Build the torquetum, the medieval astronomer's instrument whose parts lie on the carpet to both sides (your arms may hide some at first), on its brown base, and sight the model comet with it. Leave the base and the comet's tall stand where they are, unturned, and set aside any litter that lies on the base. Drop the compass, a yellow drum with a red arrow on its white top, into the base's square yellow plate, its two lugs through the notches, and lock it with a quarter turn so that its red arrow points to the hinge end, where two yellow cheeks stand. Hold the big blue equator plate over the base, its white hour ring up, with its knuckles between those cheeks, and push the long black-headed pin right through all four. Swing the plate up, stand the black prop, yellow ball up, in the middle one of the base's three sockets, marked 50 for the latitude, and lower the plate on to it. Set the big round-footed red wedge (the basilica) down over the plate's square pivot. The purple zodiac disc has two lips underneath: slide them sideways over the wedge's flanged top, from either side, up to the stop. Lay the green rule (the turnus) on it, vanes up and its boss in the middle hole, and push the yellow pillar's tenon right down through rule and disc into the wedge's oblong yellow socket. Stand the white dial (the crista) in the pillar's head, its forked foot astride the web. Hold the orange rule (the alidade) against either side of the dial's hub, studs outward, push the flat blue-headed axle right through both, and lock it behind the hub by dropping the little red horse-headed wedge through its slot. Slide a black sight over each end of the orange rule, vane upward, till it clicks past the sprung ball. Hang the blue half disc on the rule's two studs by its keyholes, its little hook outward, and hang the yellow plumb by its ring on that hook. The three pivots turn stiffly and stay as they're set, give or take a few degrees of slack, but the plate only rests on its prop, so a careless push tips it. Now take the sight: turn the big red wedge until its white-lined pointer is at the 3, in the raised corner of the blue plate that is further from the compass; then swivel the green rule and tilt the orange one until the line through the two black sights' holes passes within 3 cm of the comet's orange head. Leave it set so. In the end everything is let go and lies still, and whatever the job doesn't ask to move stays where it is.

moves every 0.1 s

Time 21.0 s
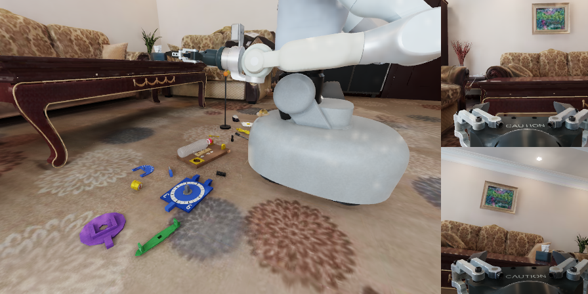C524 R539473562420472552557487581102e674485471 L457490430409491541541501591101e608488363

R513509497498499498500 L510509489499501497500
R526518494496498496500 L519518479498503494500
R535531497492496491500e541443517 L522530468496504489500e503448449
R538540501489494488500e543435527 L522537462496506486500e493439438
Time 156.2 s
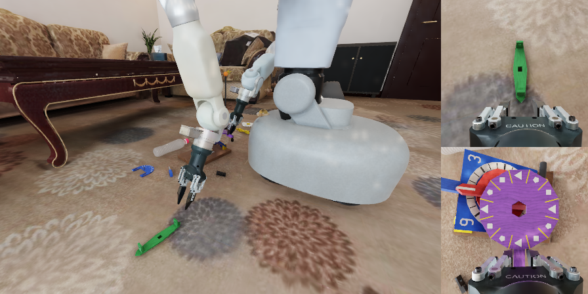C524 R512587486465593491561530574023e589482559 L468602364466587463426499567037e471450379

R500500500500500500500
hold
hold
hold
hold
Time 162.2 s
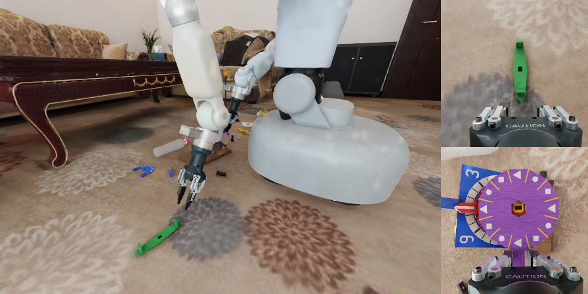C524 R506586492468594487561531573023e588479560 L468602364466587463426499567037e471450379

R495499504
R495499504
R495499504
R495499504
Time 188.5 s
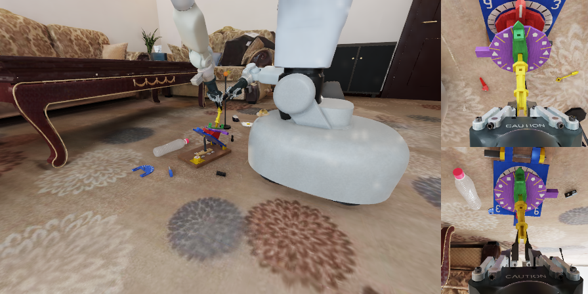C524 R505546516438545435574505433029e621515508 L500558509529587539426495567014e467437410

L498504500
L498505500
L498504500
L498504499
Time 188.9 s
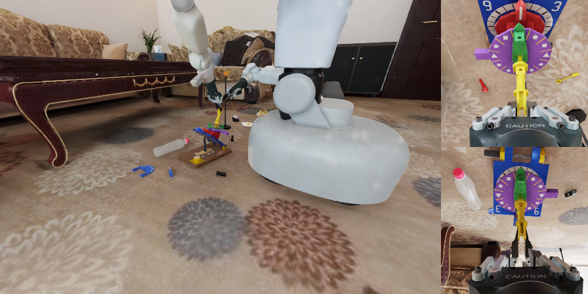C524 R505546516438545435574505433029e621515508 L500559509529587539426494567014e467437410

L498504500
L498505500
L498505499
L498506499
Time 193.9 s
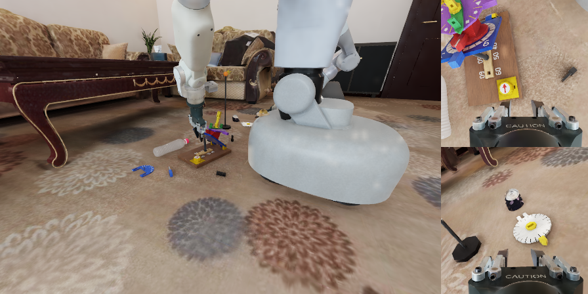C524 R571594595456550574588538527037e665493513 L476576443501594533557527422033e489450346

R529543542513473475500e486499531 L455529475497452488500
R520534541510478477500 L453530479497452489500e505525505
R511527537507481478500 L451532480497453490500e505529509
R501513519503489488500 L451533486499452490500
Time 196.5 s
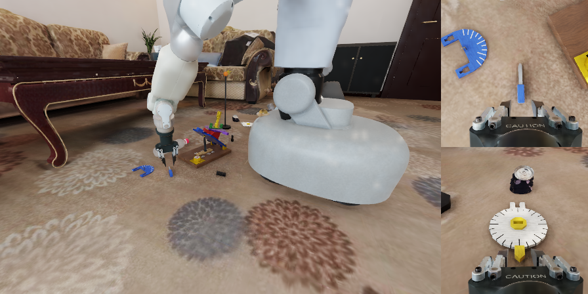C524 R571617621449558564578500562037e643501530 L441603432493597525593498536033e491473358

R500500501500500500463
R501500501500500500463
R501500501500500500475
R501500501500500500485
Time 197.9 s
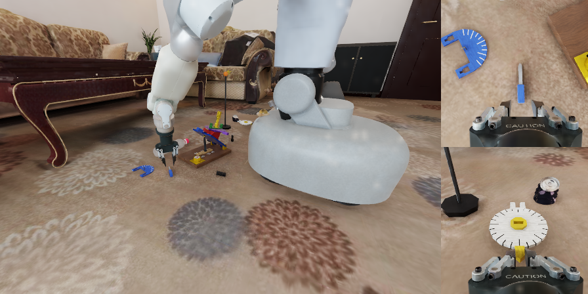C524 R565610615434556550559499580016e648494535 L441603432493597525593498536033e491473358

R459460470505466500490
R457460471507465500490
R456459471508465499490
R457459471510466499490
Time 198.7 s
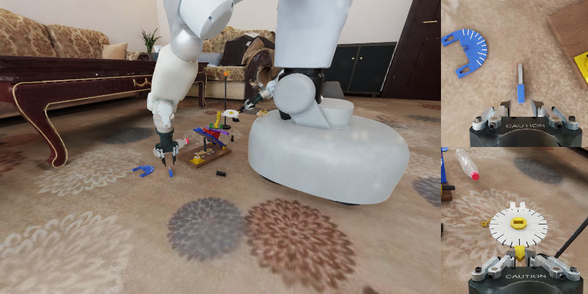C524 R533579590421560487463470588016e647476555 L441603432493597525593498536033e491473358

R461455464519468499490
R463453463521467499490
R467455458523468499490
R468454458525469500490
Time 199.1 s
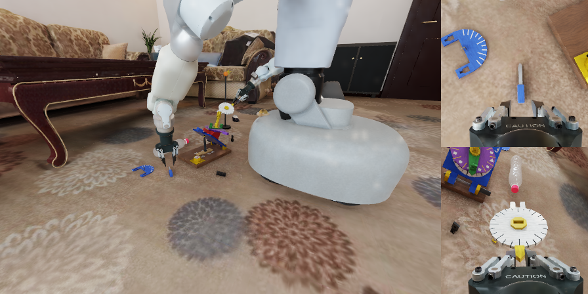C524 R521563576433570474429449548016e644468562 L441603432493597525593498536033e491473358

R473455453527469500490
R475453452528471501490
R479453449529472502490
R481453447530473503490
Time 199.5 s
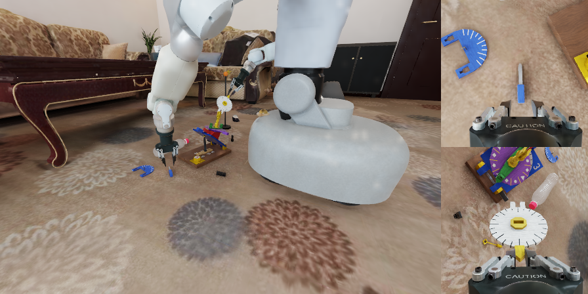C524 R512546560444581483419442492016e642463565 L441603432493597525593498536033e491473358

R482453446529475504490
R482453446529476505490e487509501
R486454445528477506490e486513500
R490454443526479507490
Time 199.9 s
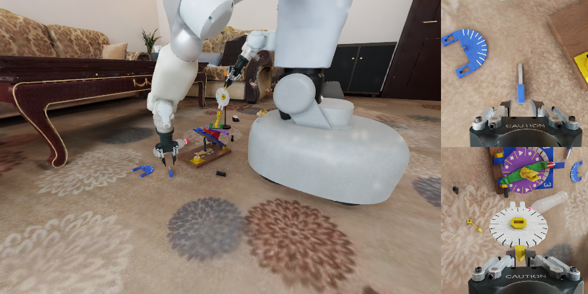C524 R507529542443582501432453443016e637465566 L441603432493597525593498536033e491473358

R499457442524481508490
R506459439522481508490
R511475442519483508490
R511488445517485509490
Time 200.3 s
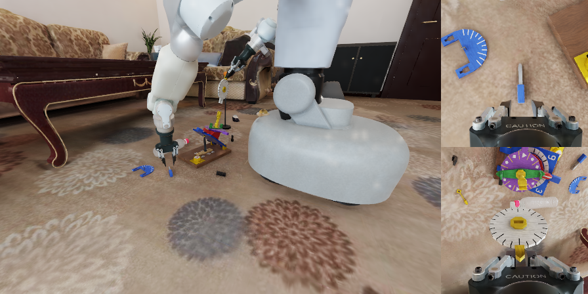C524 R508516522432572513453471416016e633470565 L441603432493597525593498536033e491473358

R506512464508492504490
R498526480500497500490
R496519498
R499507498e503506495
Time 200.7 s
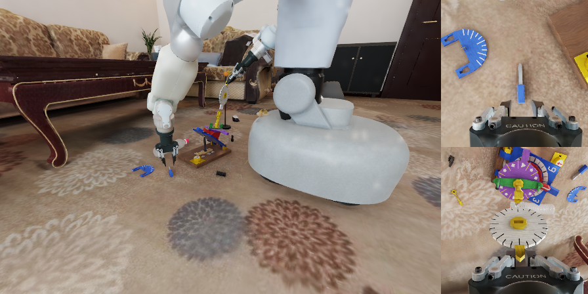C524 R509523515431571513458474413016e631475563 L441603432493597525593498536033e491473358

R499499498e503504497
R499498499
R499498500
R499498500
R499498500
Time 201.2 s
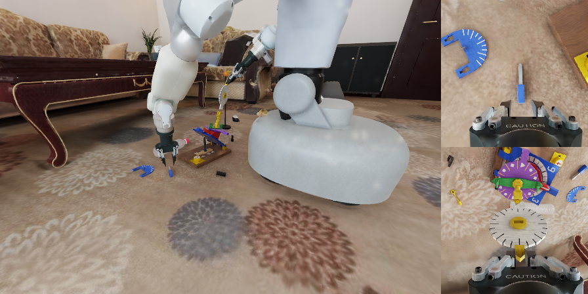C524 R509523515430571513458474413016e632477562 L441603432493597525593498536033e491473358

hold
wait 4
R500503500499502500490
R499506500498505500490
R499506500498504500490
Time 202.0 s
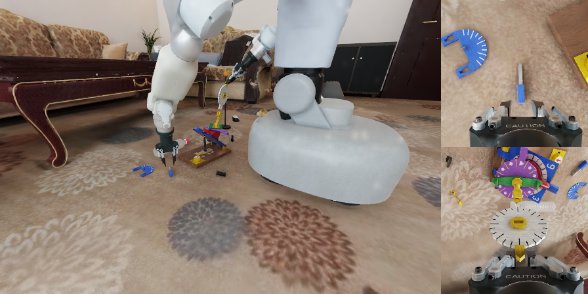C524 R508523515430570514455473415016e631478561 L441603432493597525593498536033e491473358

R500504499
R501502500
R501502500
R501502500
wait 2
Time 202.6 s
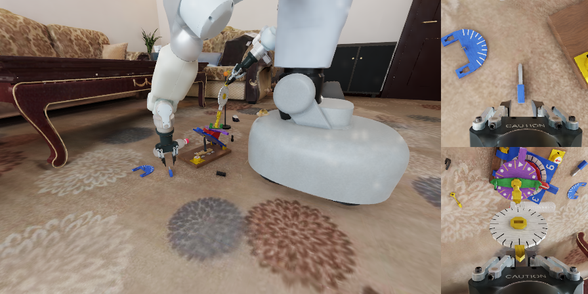C524 R508524515431571514454472416016e631479560 L441603432493597525593498536033e491473358

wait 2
R500502500
R500503500
R500504500
R500504499
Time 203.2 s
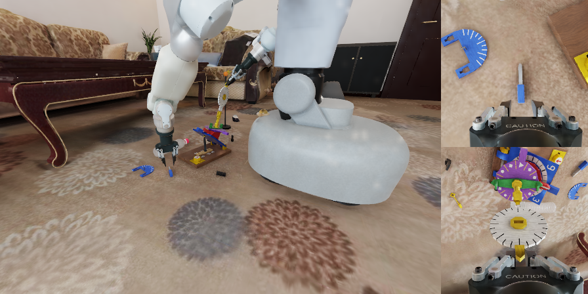C524 R508525515431571514454472416016e631479560 L441603432493597525593498536033e491473358

R499504499
R499504498
R498505498
R498506497
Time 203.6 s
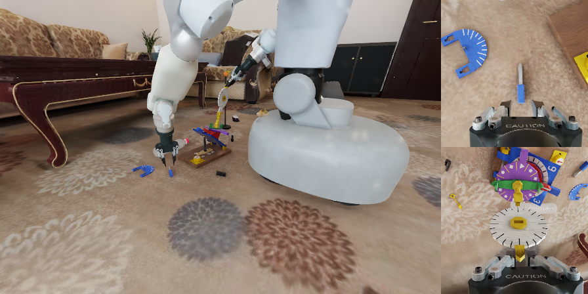C524 R508527515431571514454472416016e631479560 L441603432493597525593498536033e491473358

R498506497
R498506497
R498507498
R498507498
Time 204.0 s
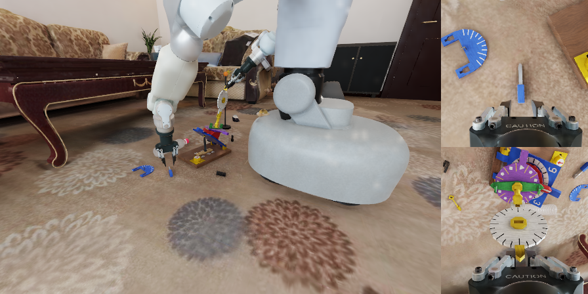C524 R507530514431571514454472416016e631481559 L441603432493597525593498536033e491473358

R499506498
R498506497
R498507497
R499505498
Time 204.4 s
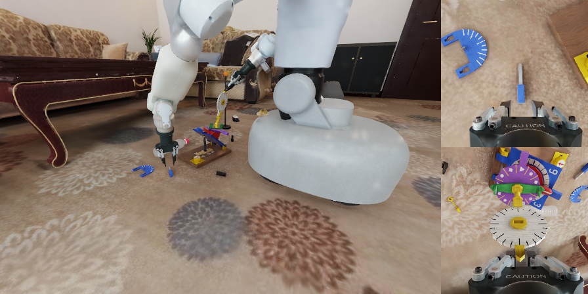C524 R506532513431571514454472416016e630482558 L441603432493597525593498536033e491473358

R499504498
R499504498
R499503498
hold
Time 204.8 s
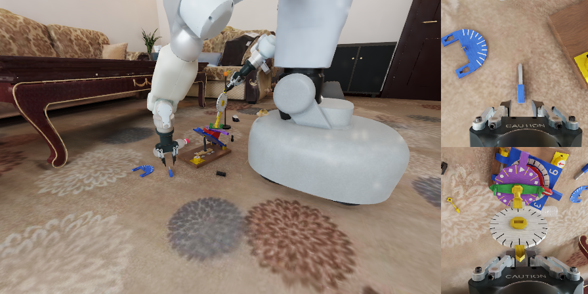C524 R506533513430570514454472416016e630482558 L441603432493597525593498536033e491473358

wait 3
R500501499500500499514
R501501499500500499513
R501501500500500500511
hold
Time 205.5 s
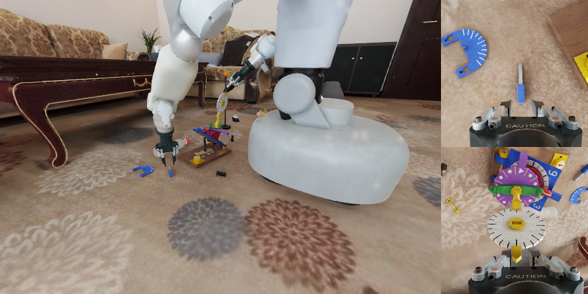C524 R506534513431571514454472416027e630483558 L441603432493597525593498536033e491473358

hold
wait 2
R509490499
R517481497
R512466491499499504500
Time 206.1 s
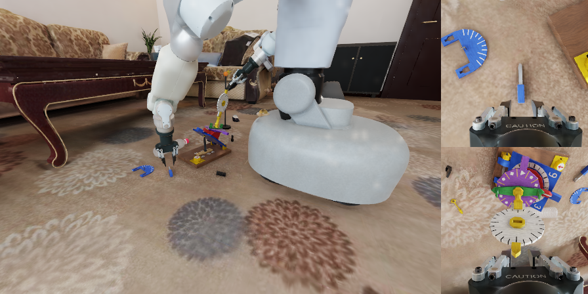C524 R510529512431570515454472416027e633480559 L441603432493597525593498536033e491473358

R505457487497497507500
R485456490496495515500
R467459497496495521500
R478492523499498520505
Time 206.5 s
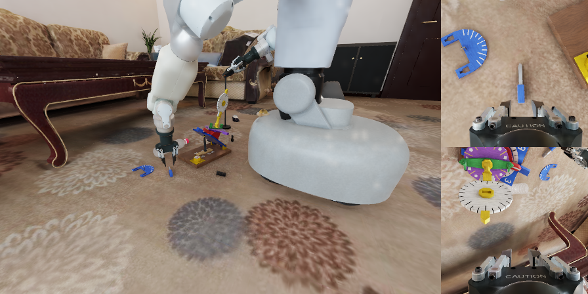C524 R503512509414551506469458415028e638474561 L441603432493597525593498536033e491473358

R492519547503501518505
R512546551506504508500e531481496
R521554542505506501500e521494492
R523553536504506498500
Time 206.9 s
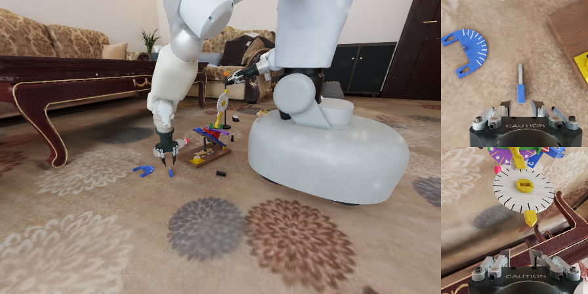C524 R506526527409539513470459414032e649467560 L441603432493597525593498536033e491473358

R522552536504506496500
R524552532504506495500
R526551530504506495500
R529551527503505494500
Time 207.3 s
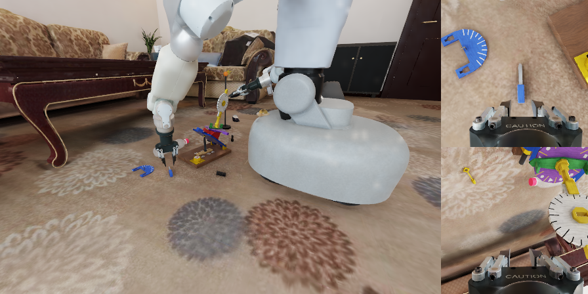C524 R516546540413544523460466415032e651467558 L441603432493597525593498536033e491473358

R532550526503505494500
R535548524503505493500e511507489
R538547522503505492500e513508487
R540544522503505493500
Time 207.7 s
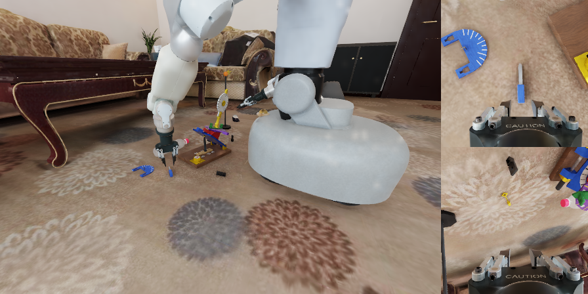C524 R531565550420551531451474417032e655469555 L441603432493597525593498536033e491473358

R542542520503505493500
R546540518503505492500
R549539515503504491500
R550537514503504491500e513500489
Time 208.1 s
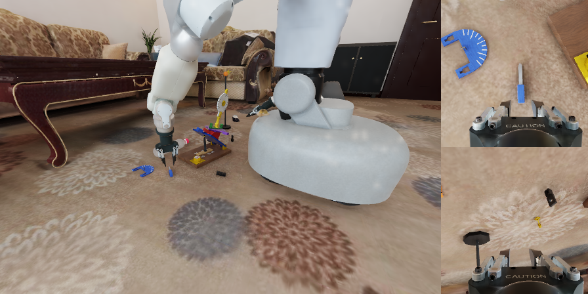C524 R549581557428558539443484419032e658469553 L441603432493597525593498536033e491473358

R551535515502504491500e515501488
R553532515502503492500
R553530516503502492500
R555530514503503491500
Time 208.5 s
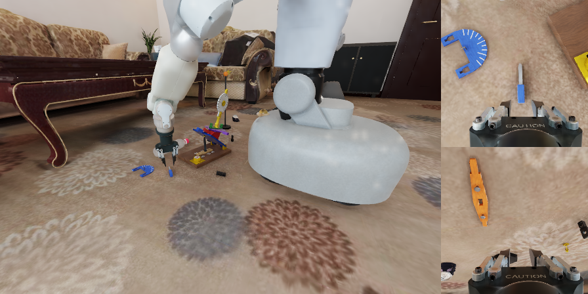C524 R570593563437564544438493421032e663468549 L441603432493597525593498536033e491473358

R556530510501504491500e513501487
R549526506500504493500e514503484
R542522504500504494500
R522512503500502497500
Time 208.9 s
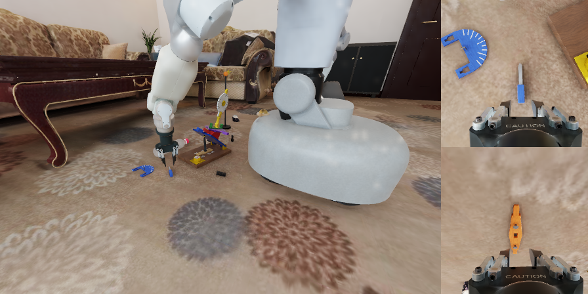C524 R589603565446570547434500425032e666469545 L441603432493597525593498536033e491473359

R507504501
hold
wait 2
R497512502 L499511503
R494521504 L498520505
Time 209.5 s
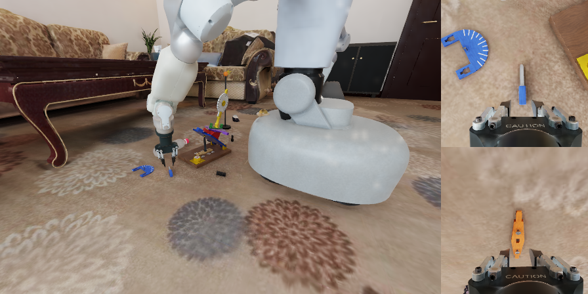C524 R589605565446570547434500425032e666470544 L440604433492597525593498536033e491474359

R496516504 L500516503
R497512505e501513487 L500514500
R496513504e502514485 L499514501
R497513505 L502515503
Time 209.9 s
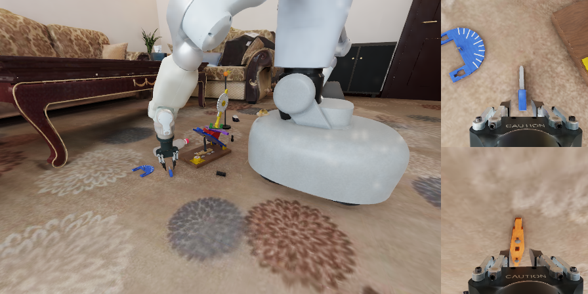C524 R587612567446570547434499425032e666477539 L440611435492597525593498536033e490478364

R498511505 L500512500e495501510
R497508504 L500509500e494498508
R497506503 L498506501
R496506503e501507491 L498506502
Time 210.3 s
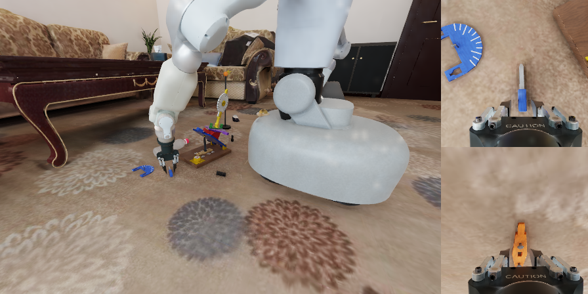C524 R586615568446570547434500425032e665480537 L440615435493597525593498536033e489479368

R495506503e501508490 L499507502
R497505504 L500507502
R499503502 L500505501
R498501501 L501503500
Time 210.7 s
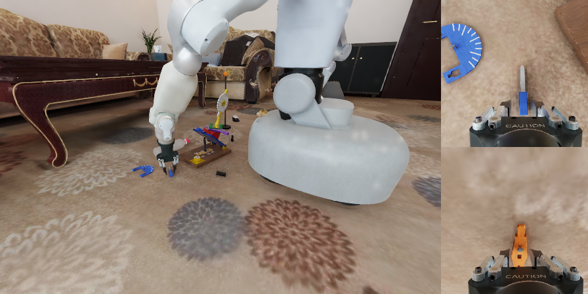C524 R585617569446570547434500425032e665482535 L439616436492597525593498536033e489480369

L501502499
L502501500
L502501500
hold
R499501500
R500502500
R500503500
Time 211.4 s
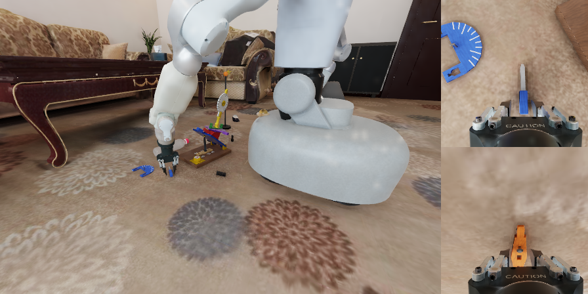C524 R585617569446570547434500425032e664482534 L440617435493597525593498536033e489480369

R500503500
R500502500
R500502500
Re503503493
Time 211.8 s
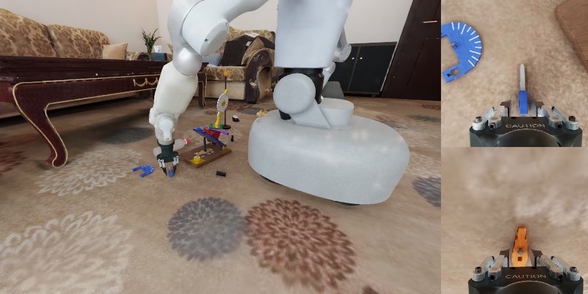C524 R584618569446570547434500425032e664483534 L440617436493597525593498536033e489480369

Re503503493
R503501499
R502501499
R502501500
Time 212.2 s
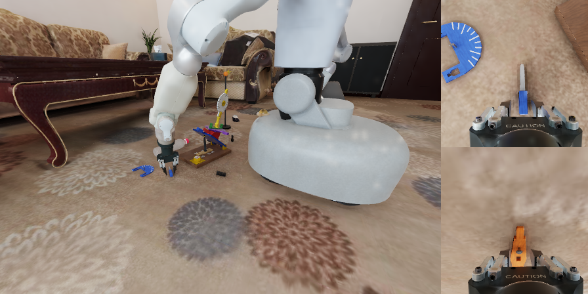C524 R584618569446570547434500425032e665484532 L440617436493597525593498536033e489480369

R500500500
hold
R500499500
R500498500
hold
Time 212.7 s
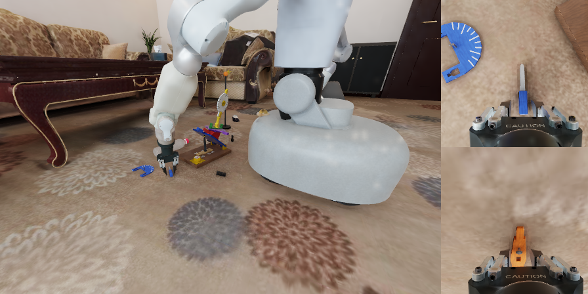C524 R584618569446570547434500425032e665483533 L440617436493597525593498536033e489480369

hold
R499498501
hold
R499499501500500501468 L500500500500500501466
R499499501500500501468 L500500500500500501466
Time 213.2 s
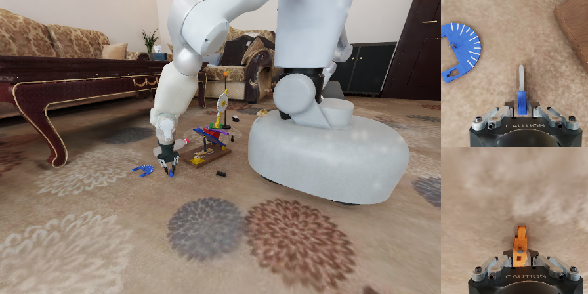C524 R584618569446570547434499425023e665483533 L440617436492597525593498536022e489480369

R500500500500500500478 L500500499500500500478
R500500500500500500478 L498499499500500500488
R500500500500500500478 L497499499500500500488
L497499499499500501488
